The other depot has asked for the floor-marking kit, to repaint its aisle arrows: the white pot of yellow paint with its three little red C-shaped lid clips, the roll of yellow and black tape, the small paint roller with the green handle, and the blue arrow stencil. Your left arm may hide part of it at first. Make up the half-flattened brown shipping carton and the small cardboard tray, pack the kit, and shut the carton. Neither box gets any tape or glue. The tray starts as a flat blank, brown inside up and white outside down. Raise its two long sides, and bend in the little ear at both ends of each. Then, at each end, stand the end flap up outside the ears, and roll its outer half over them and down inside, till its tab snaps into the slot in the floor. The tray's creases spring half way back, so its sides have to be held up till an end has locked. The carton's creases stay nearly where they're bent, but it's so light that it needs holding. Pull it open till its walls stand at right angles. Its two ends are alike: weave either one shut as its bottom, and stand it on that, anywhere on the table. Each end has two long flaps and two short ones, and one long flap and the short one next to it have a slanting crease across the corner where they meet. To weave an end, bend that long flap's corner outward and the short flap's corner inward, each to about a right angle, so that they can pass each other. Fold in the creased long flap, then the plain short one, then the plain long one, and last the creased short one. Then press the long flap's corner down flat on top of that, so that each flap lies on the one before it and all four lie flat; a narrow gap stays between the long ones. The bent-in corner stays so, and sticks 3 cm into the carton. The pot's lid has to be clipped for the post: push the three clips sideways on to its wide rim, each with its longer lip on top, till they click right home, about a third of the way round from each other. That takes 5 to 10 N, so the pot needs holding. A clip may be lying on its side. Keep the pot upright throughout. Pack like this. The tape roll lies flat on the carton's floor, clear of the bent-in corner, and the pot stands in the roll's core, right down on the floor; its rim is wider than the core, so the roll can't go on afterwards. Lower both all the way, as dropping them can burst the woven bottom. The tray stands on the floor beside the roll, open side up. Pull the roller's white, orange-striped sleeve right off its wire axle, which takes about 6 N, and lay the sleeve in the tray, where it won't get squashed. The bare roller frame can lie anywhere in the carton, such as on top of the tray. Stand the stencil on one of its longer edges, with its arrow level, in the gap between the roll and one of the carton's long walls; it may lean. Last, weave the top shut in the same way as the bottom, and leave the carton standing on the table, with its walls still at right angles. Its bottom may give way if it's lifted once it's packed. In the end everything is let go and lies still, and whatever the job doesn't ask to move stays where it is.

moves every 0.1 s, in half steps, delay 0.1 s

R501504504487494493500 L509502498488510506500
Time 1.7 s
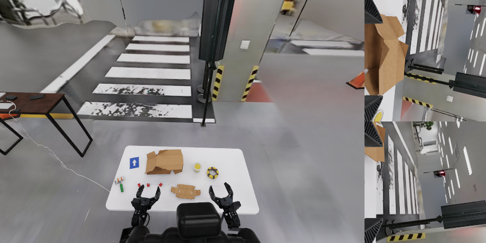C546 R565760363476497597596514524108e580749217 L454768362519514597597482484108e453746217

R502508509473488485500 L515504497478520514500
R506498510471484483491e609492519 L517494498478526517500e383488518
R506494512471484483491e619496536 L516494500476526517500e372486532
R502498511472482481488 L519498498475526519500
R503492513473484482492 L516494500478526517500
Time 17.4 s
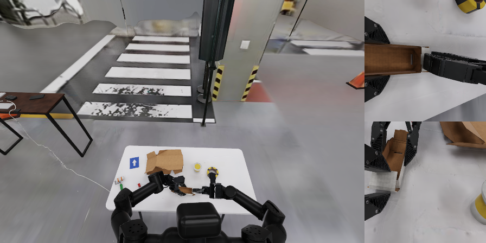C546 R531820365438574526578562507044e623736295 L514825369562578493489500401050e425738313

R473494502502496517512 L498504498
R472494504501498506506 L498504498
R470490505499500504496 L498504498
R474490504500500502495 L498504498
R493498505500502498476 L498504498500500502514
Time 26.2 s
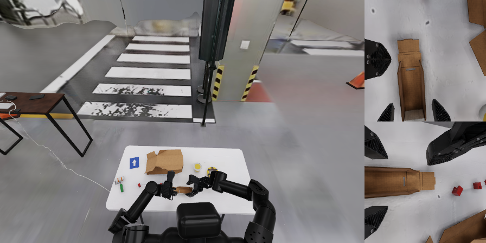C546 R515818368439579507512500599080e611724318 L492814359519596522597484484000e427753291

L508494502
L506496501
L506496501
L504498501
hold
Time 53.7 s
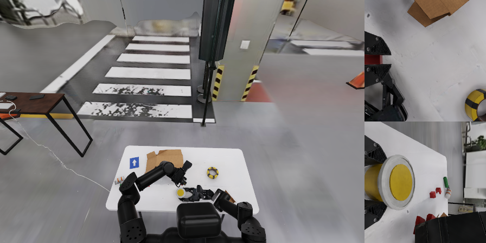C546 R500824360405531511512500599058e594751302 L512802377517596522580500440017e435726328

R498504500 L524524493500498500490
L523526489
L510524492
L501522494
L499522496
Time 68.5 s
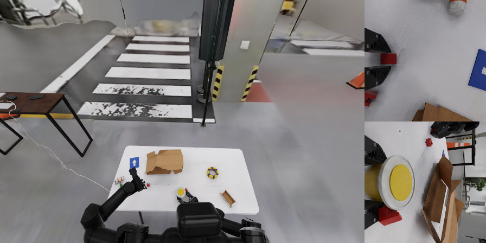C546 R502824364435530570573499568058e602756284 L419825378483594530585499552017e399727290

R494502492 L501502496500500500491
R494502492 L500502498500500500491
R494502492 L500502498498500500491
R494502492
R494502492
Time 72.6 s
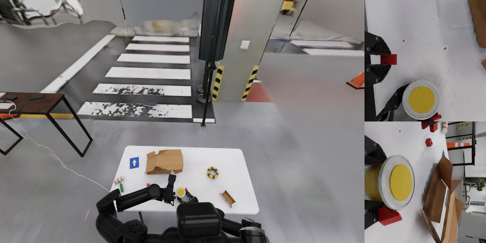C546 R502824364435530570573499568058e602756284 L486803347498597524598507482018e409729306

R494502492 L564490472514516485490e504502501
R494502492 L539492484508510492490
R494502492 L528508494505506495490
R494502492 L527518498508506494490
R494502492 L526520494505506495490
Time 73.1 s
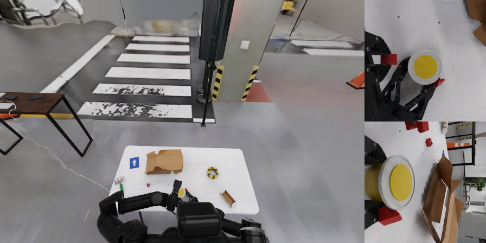C546 R502824364435530570573499568058e602756284 L497804343508595532596501473018e410731305

R494502492 L513520499
R494502492 L507518504e505498507
R494502492 L501518506e500494508
R494502492 L500512508
R494502492 L500510508
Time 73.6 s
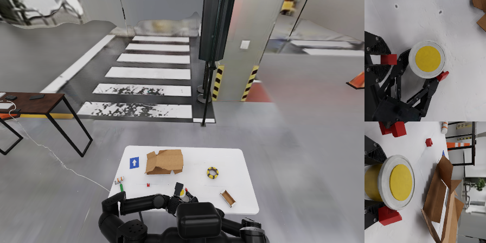C546 R502824364435530570573499568058e602756284 L498809342509594532596500471018e412732306

R494502492 L503510507
R494502492 L503512505
R494502492 L503510505
R494502492 L501504504
R494502492 L501498504
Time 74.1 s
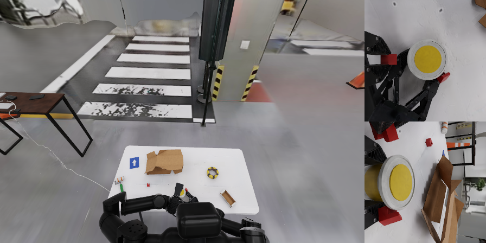C546 R502824364435530570573499568058e602756284 L499812343509594532596501471018e413733306

R494502492 L502496502
R494502492 L502496502
R494502492 L501498504
R494502492
R494502492
R494502492
R494502492
R494502492
R494502492
R494502492
R494502492
R494502492 L503500515
R494502492 L506500526
R494502492 L508498527
R494502492 L507500516
R494502492 L504500509
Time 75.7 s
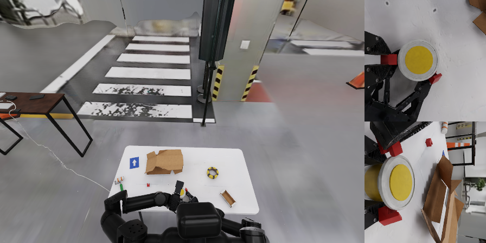C546 R502824364435530570573499568058e602756284 L500812348509594532596500472018e414733308

R494502492 L502500509
R494502492 L504500509
R494502492 L504500509
R494502492 L506500510
R494502492 L505500513
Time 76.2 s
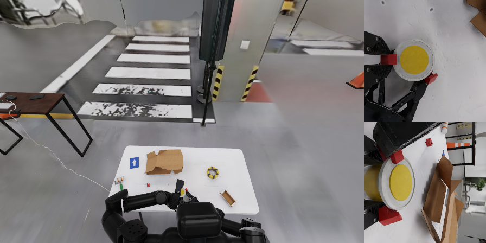C546 R502824364435530570573499568058e602756284 L500812350509594532596500472018e415733309

R494502492 L503500515
R494502492 L503500515
R494502492 L504500517
R492502490 L503500515
R490502490 L501500513e502492509
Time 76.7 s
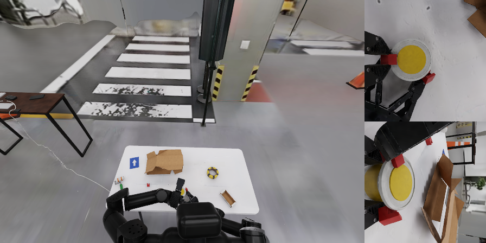C546 R503824364436531570573499568058e602756284 L501812351509595531596500471018e416733311

R489502487 L500500510e500492508
R489502487 L500500510
R489500487 L500500510
R489500487 L500500510
R489500487 L500500510
R489502487 L500500510
R489502487 L500500510
R489500487 L500500510
R489500487 L500500510
R487500487 L500500510
R487500487 L500500510
R489502487 L499500506502498498514
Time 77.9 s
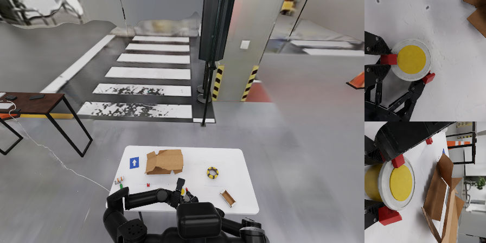C546 R503824365436531570574499568058e602756284 L501812351509594531596500471018e416732311

R489502487 L498500502
R489500487 L496498499502498500512
R489500487 L495498495500500500505
R489500487 L496462491
R490500490 L496426489
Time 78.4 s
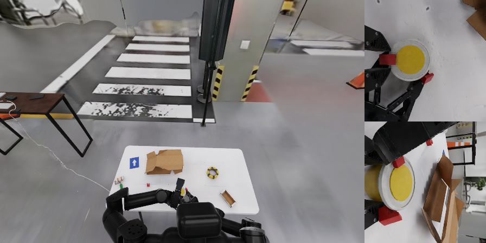C546 R502824364435531570573499568058e602756284 L500810350509594531596500472030e416731312

R492500492 L507430504498514500500
R493500494 L511458513496526501500
R495500495 L511480525493532503500
R495500495 L517488526493536503500
R497500495 L516494530493536505500
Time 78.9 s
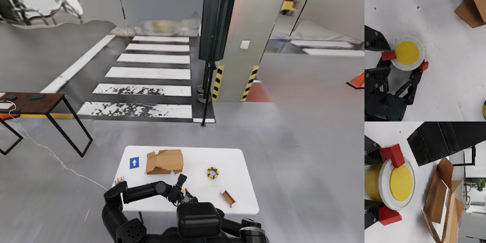C546 R502824363435531569573499569058e602756284 L503800353515596524587498451030e417724318

R497500495 L517498526491538504500
R497500497 L516500528491538504500
R497500497 L514502530493536505500
R497500497 L516504528493538505500
L515506526493538505500
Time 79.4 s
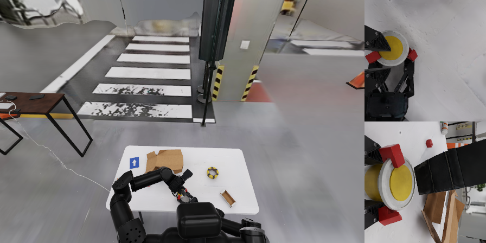C546 R502824363435531569573499569058e602756284 L508801358519598510566495425030e428718328

L517506526491538504505
L517506526491536504505
L518506529493536505505
L515510526493538505500e552442532
L511510523493536505500e549436530
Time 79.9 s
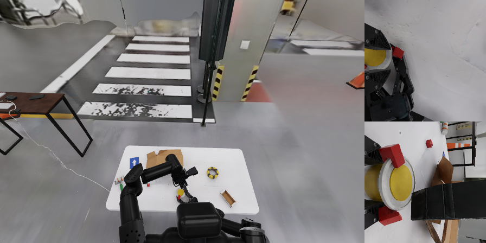C546 R501824363435531569573499569058e602756284 L514803363519598494537487408036e442712336

L502510525496530507500
L502510519497524505500
L500506510497514503500
L498506510499510504500
L504506509498514502500
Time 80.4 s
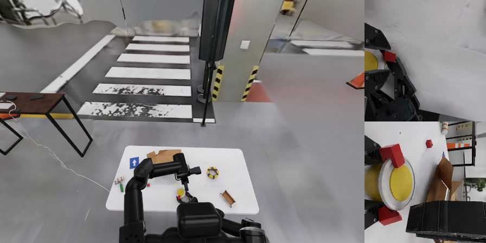C546 R501824363435531569573499569058e602756284 L515805367514598488519485403036e451703340

L506506510498518502500
L503506515497518503500
L502506511497514503500
L498504508
L497502503
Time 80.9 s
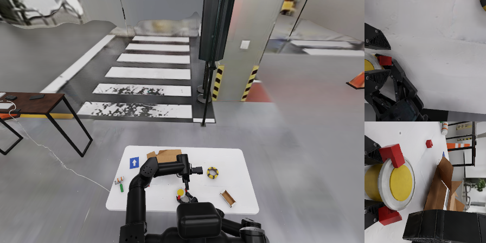C546 R501824363435531569573499569058e602756284 L517806369511598483507482402036e455701340

hold
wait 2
L499514494500498500495
L498526489500498500495
L497530485
L498524491
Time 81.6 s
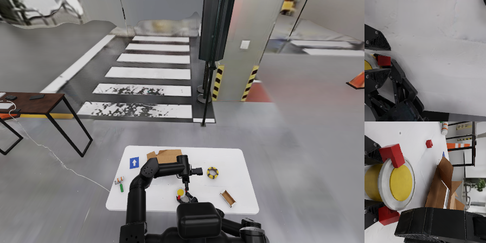C546 R501824363435531569573499569058e602756284 L517809368511598484508483402032e456703340

L497516495
L499514496
L501514496e499522496
L501516496500498500500e499524496
L502516492
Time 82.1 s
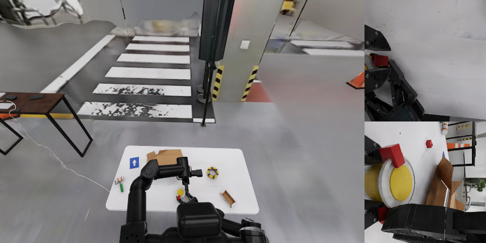C546 R501824363435531569572499569058e602756284 L517813367511598484508483402032e456706340

L499514496
L498508498500498502476
L498504500500500500476
L500502500500500500482
L500500500500500500490
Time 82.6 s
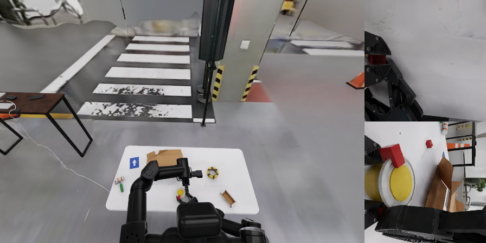C546 R501824363435531569572499569058e602756284 L517815367511598484509483402018e456708339

L498500498500500500490
L500502498498500500490
hold
hold
hold
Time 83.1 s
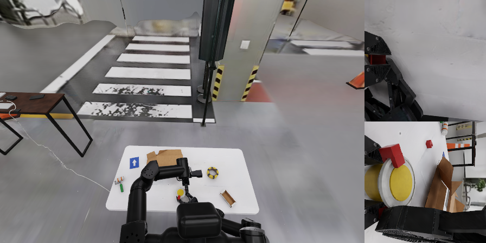C546 R501824363435531569572499569058e602756284 L517815367511598483509482402018e456708339

hold
L509498506
L518496512
L521468517
L517440514
L509448514
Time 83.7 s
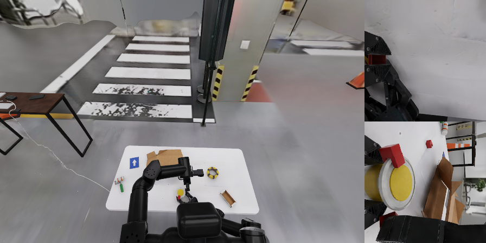C546 R501824363435531569572499569058e602756284 L519810369511598482509482402018e456707339

L499462514506494493490
L487468513509490490490e440506494
L473476518513484480490e407522483
L472492514514480475490
R498496498500488500490 L462502512515478473490
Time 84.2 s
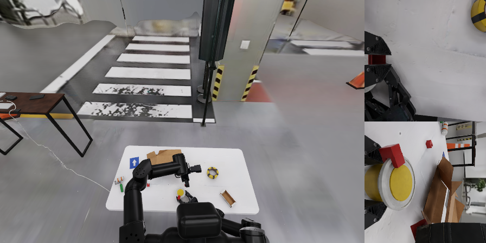C546 R501824363435531569572499569058e603756285 L515804373524597494517490402018e443707336

R498492498500474500490 L466502513517478471490
R507492506500470500490 L462504512516478473490
R508492512502470500490 L460506511515478473490
R506492512502470500490 L462510512515478473490
R505494513504472501490 L458514513516478473490
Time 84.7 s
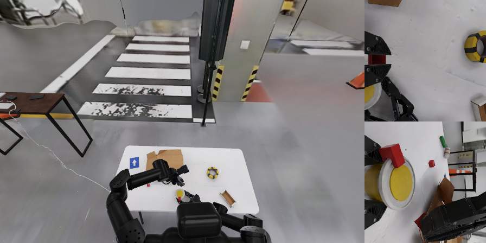C546 R500824360418531547550501586058e604753289 L507805377546587516534499406018e419715323

R507494516504486499490 L458518511516478473490
R506496518 L456520512516478473490
R505498513 L457524511516478475490
R505502513 L454528512516478475490
R507502514 L452532512514478475490e477536439
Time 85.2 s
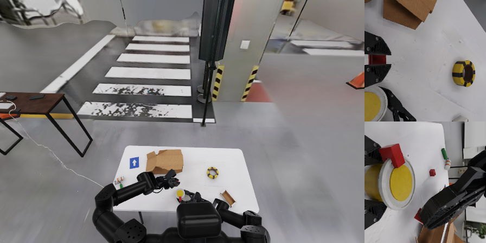C546 R499824360415531542544500590058e604752291 L498809381561569539551503414017e406722307

R508502512 L450536513514478475490e486540443
R508500510 L452536514516476475490
R508502510 L450536513516476475490
R508502510 L461538508511482480490
R508500510 L472538506507488487490
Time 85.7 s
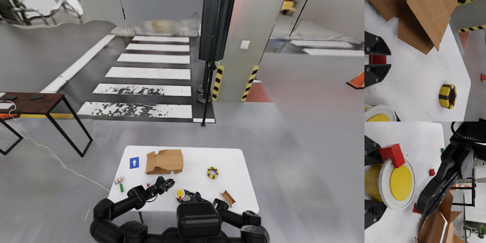C546 R499824360414531542544500590058e603753292 L487817385565548559567500426017e405731297

R508502510 L486530507505494495490
R508502510 L493530505
R508500510 L499516504500500498514
R508500510 L498506502
R508502510 L497498503
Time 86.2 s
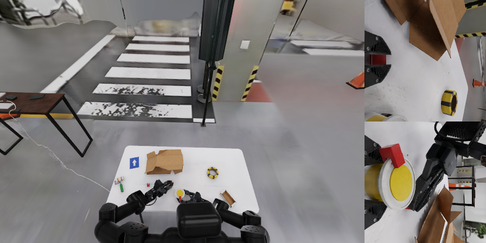C546 R499824360414531542544500590058e603753292 L486822385565545561569499427026e408737295

R508502510 L499496504500500500494
R508500510 L497498503500500500491
R508500510 L497498503500500500493
R508502510 L497498503
R508502510
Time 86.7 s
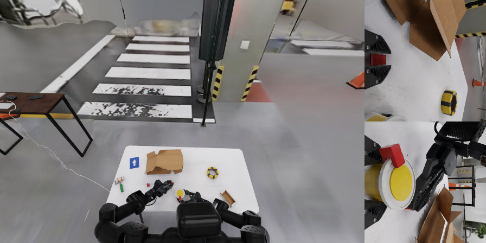C546 R499824360414531542544500590058e603753292 L486822385565545561569499427021e408737295

R508500510
R508500510
R508502510 L498500502500500502514
R508502510 L500500502500500500514
R508500510 L502498500502500500512
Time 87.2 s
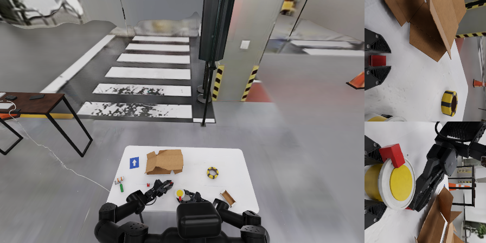C546 R499824360414531542544500590058e603753292 L485822386565545561569500427031e408736296

R508500510 L500500498500500500505
R508502510 L503502497
R508502510
R508500510
R508500510
R508502510 L502496500489500512500
R508502510 L502492502478500524500
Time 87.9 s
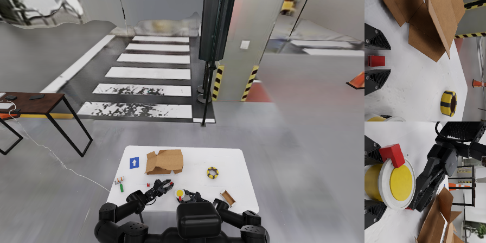C546 R499824360414531542544500590058e603753292 L485824384563551559569499428035e408734297

R508500510 L508472512480500524500
R508500510 L508472510478502524500
R508500510 L509478506476502525500
R508502510 L507474514478500526500
R508502510 L511474513478502526500
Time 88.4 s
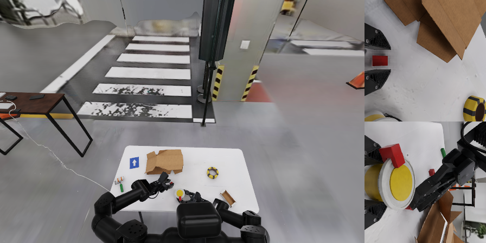C546 R499824360414531542544500590058e603753292 L485821385547576544569499428035e407726305

R508500510 L511472513478502526500
R508500510 L509474514480500526500e545492555
R508500510 L507476514478500526500e556494558
R508502510 L509478512476500523500
R508502510 L507476516478500526500
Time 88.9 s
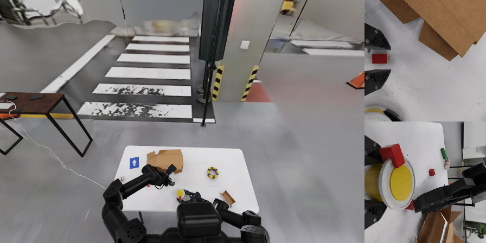C546 R499824360414531542544500590058e603753292 L487817385527593524569499428035e417723318

R508500510 L503484513488500516500
R508500510 L506490512
R508500510 L496500501
R508502510
R508502510
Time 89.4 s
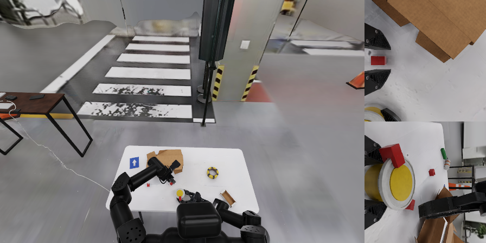C546 R499824360414531542544500590058e603753292 L487815387521596519569500428035e425721325

R508500510
R508500510
R508500510
R508502510
R508502510
R508500510
R508500510
R508500510
R508502510 L500518500
R508502510 L500530498
R508500510 L503536495
R508500510 L505528495
R508500510 L503518497
R508500510 L502514498500500498494
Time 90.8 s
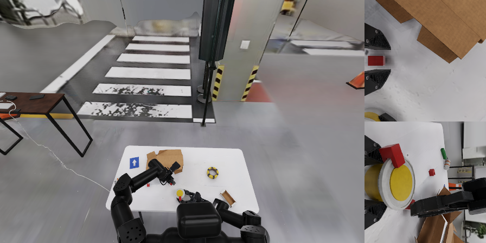C546 R499824360414531542544500590058e603753292 L487821387520596519569500428035e426723325

R508502510 L504516499500500498494
R508500510 L502518498500500500495
R508500510 L502518498
R508500510 L504516499
R508500510 L502514498
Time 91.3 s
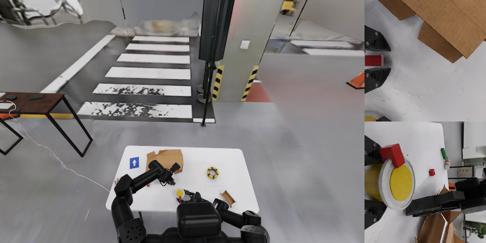C546 R499824360414531542544500590058e603753292 L487824387520596520569500428030e427724324

R508502510 L502506498500500500477
R508502510 L504502499500500500477
R508500510 L504502499500500500483
R508500510 L504502499498500498491
R508500510 L502502498498500498491
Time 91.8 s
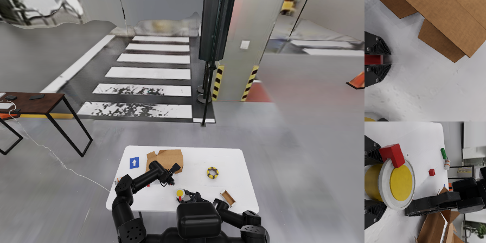C546 R499824360414531542544500590058e603753292 L487825387521596520569500428017e427725324

R508500510 L500502498500500500491
R508500510 L500502498
R508500510
R508500510
R508500510
R508500510
R508500510
R508500510
R508500510
R508500510
R508500510
R508500510
R508500510
R508500510
R508500510 L500470498
R508500510 L502440498
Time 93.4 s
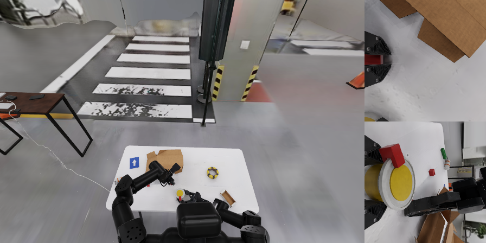C546 R499824360414531542544500590058e603753292 L487825385520596518569499427017e427724325

R508500510 L520424503502504498490
R508500510 L539426499504506499490
R508500510 L555446486502508498490
R508500510 L566458482502510498490
R508500510 L564468482502510498490
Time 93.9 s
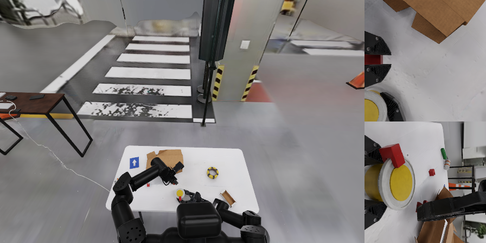C546 R499824360414531542544500590058e603753292 L497812381521596517565499424017e428722326

R508500510 L564468482502510498490
R508500510 L562466481502508500490
R508500510 L564466482502508498490
R508500510 L564470482502510498490
R508500510 L558474480502510500490
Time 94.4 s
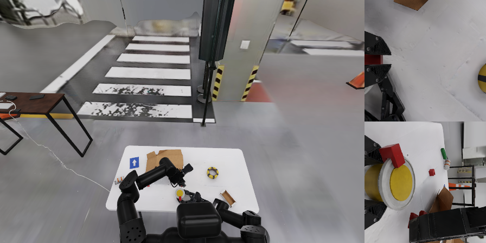C546 R499824360414531542544500590058e603753292 L512806374523596516559499419017e435723329

R508500510 L551476483502508498490
R508500510 L530498493e512488511
R508500510 L515514495e506490508
R508500510 L505516497502502502490
R508500510 L502512502
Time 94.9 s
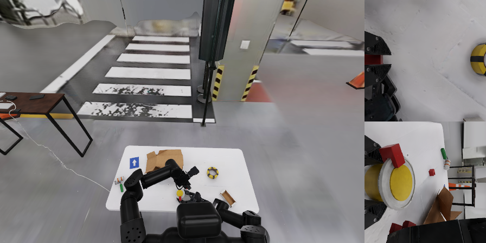C546 R499824360414531542544500590058e603753292 L519807370524596515556499417018e439723331

R508500510 L501512504
R508500510 L497512503
R508500510 L497512503
R508500510 L497510503
R508500510 L497510503
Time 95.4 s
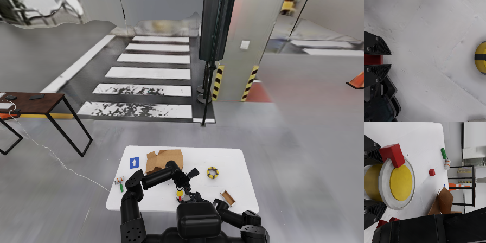C546 R499824360414531542544500590058e603753292 L520811370524596515555499417018e440724331

R508500510 L497508505
R508500510 L496504507
R508500510 L496498507
R508500510 L499496506
R508500510 L499496506
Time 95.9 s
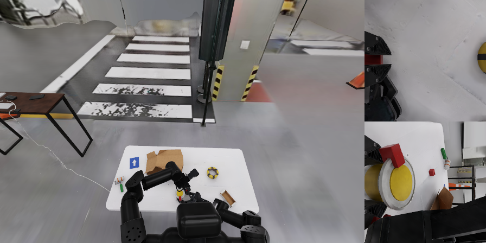C546 R499824360414531542544500590058e603753292 L519812370524596515556499417018e440724330

R508500510 L499496506
R508500510 L498494508
R508500510 L499494506
R508500510 L501496504
R508500510
R508500510
R508500510
R508500510
R508500510
R508500510 L488500497
R508500510 L477498493
R508500510 L481500494
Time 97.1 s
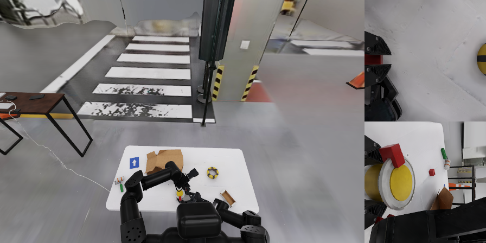C546 R499824360414531542544500590058e603753292 L517811370524596516556500417018e439724330

R508500510 L491502494
R508500510 L494502492
R508500510 L492502492
R508500510 L492502492
R508500510 L492502492
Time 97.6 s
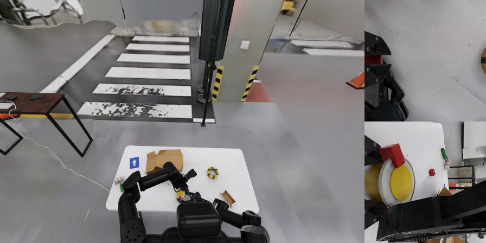C546 R499824360414531542544500590058e603753291 L515811369524596516556500417018e435724329

R508500510 L488504491
R508500510 L484504488
R509500512 L482504488
R513502515 L482504488
R516502518 L482504488
